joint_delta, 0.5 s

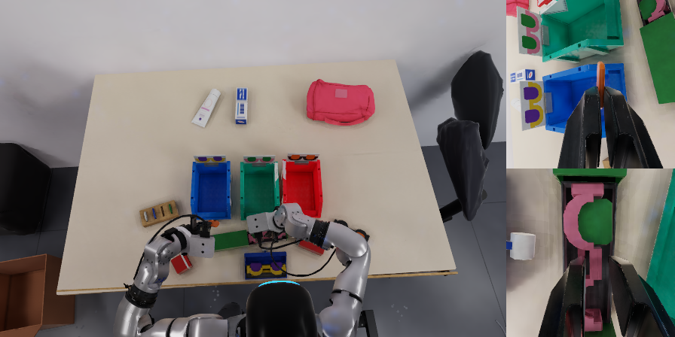R joints -84 -38 74 1 28 49 55, 271 -1 34, -7 35 -94, 98 18 -1, 17. L joints -11 68 19 -34 -8 11 -64, 256 157 167, 52 -56 -65, -74 8 -67, 4. Camera 33 38 1035, 41 0 -91, 0 -100 0

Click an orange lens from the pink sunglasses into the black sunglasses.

R520291416478572464564519 L500500500500500500500496
